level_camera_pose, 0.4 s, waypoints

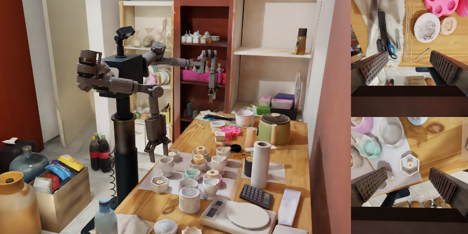R -73 691 1345, 8 99 -6, -64 1 -77, 79. L 256 675 2180, -1 100 0, -34 0 -94, 81. Camera 851, 0 34 94, 100 0 0
R482673586508599494436501423079 L564669795499600500466500406081

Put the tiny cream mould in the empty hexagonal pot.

done
